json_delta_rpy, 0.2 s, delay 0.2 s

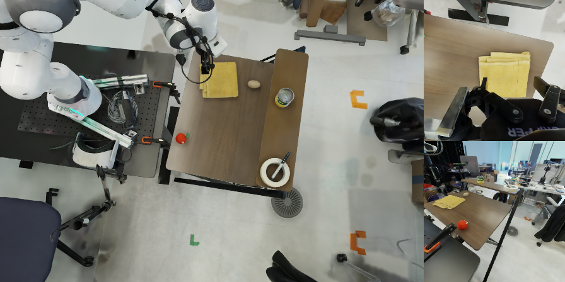R 485 235 166, -1 0 -100, -19 98 0, 88. Camera 601 -310 1119, -4 22 -98, 99 16 0

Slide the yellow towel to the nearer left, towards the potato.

{"done": true}
